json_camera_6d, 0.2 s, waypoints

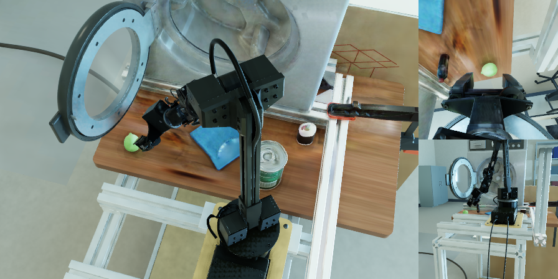R -117 -11 927, -54 27 80, -43 72 -54, 50. Camera 864, -1 -50 -86
{"arm": {"position": [-0.117, -0.011, 0.927], "rotation": [0.719, 0.638, 0.276, -0.433, 0.722, -0.540], "gripper": 0.050}}

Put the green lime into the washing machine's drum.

{"arm": {"position": [-0.140, -0.002, 0.944], "rotation": [0.770, 0.540, 0.342, -0.319, 0.788, -0.527], "gripper": 0.050}}
